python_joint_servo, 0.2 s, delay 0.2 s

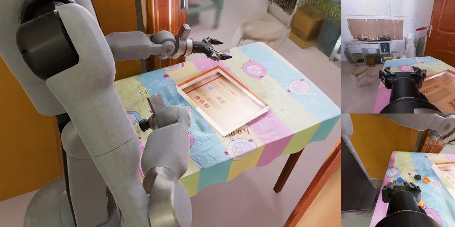R joints -53 48 -38 103 2 -19 -36, 209 47 21, -6 70 -71, 100 8 0, 28. L joints 64 -80 -29 -75 -7 5 9, 662 215 102, 95 -16 -27, -17 -99 0, 102. Camera -13 -680 896, 28 61 -74, 91 -41 0
right.servo_j([-0.920, 0.846, -0.658, 1.798, 0.039, -0.325, -0.631])
right.gripper.move(0.028)
left.servo_j([1.116, -1.394, -0.508, -1.303, -0.130, 0.085, 0.149])
left.gripper.move(0.102)

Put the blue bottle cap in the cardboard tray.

right.servo_j([-0.904, 0.795, -0.630, 1.919, 0.071, -0.406, -0.656])
right.gripper.move(0.017)
